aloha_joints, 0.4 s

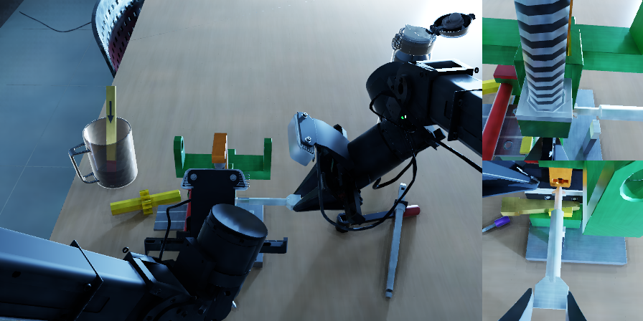R joints 9 125 109 -61 -44 -75, 436 -104 105, 0 71 -71, 100 0 0, 21. L joints -51 114 64 19 -46 -22, 403 6 93, 93 0 -37, 0 -100 1, 6. Camera -58 -41 600, 75 3 -65, 5 -100 0
[-0.897, 1.981, 1.125, 0.340, -0.805, -0.382, 0.07, 0.166, 2.177, 1.901, -1.070, -0.776, -1.310, 0.25]

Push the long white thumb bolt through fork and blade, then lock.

[-0.895, 1.978, 1.128, 0.325, -0.798, -0.381, 0.00, 0.180, 2.178, 1.906, -1.057, -0.783, -1.301, 0.00]
